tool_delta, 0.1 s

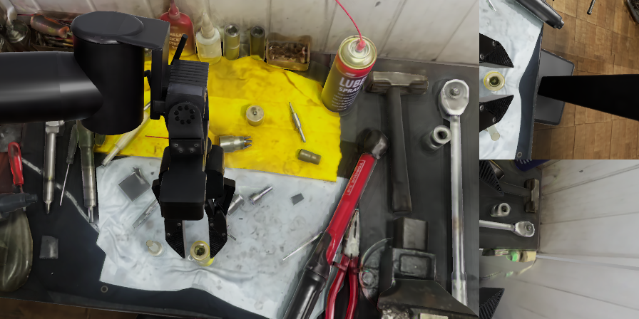R 405 649 197, 5 58 81, 100 -2 -4, 103. L -60 740 101, 0 81 -59, -100 0 1, 35. Camera 848, 0 95 30, 100 0 0

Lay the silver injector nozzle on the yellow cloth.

L498498500501499502499
